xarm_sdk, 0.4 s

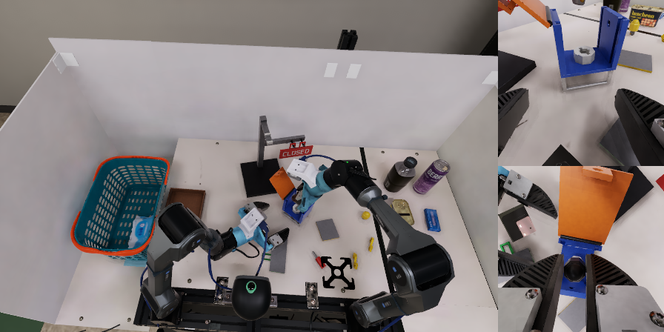R 319 -97 147, 21 35 -91, 89 -46 3, 23. L 277 -31 40, 57 -75 -34, -80 -60 0, 96. Camera -142 44 952, 57 2 -82, 6 -100 1
right.set_servo_cartesian([319.2, -97.2, 147.1, 178.0, -24.2, 63.7])
right.set_gripper_position(205)
left.set_servo_cartesian([276.9, -31.2, 40.2, -179.9, -70.3, -52.9])
left.set_gripper_position(846)

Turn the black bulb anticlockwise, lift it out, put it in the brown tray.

right.set_servo_cartesian([300.1, -27.3, 203.5, 183.6, -28.8, 54.6])
right.set_gripper_position(0)
left.set_gripper_position(850)
